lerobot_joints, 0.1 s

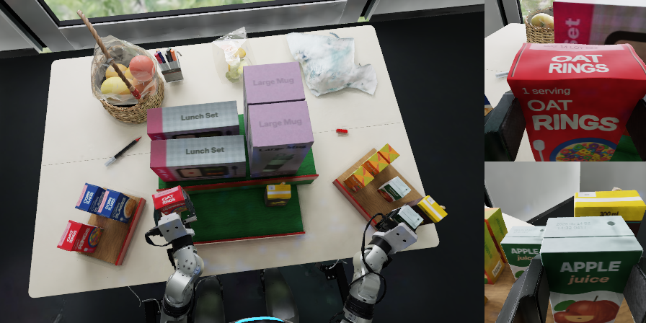R joints 1 -25 -30 -17 34 24 -36, 247 -426 116, 59 -80 -14, -80 -60 1, 46. L joints -20 16 -1 -45 -34 56 49, 338 183 168, 96 26 -14, 27 -96 1, 66. Camera 177 5 926, 31 -1 -95, -9 -100 -1
{"right_j1.pos": 0.6, "right_j2.pos": -24.9, "right_j3.pos": -29.8, "right_j4.pos": -17.2, "right_j5.pos": 33.8, "right_j6.pos": 23.9, "right_j7.pos": -35.6, "right_grip.pos": 57, "left_j1.pos": -20.0, "left_j2.pos": 16.3, "left_j3.pos": -1.4, "left_j4.pos": -45.1, "left_j5.pos": -34.3, "left_j6.pos": 55.6, "left_j7.pos": 48.8, "left_grip.pos": 80}

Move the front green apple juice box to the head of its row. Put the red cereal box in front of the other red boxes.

{"right_j1.pos": -0.8, "right_j2.pos": -26.1, "right_j3.pos": -28.4, "right_j4.pos": -17.3, "right_j5.pos": 34.3, "right_j6.pos": 25.2, "right_j7.pos": -34.3, "right_grip.pos": 39, "left_j1.pos": -21.8, "left_j2.pos": 16.6, "left_j3.pos": 7.3, "left_j4.pos": -47.6, "left_j5.pos": -38.1, "left_j6.pos": 62.5, "left_j7.pos": 52.1, "left_grip.pos": 63}
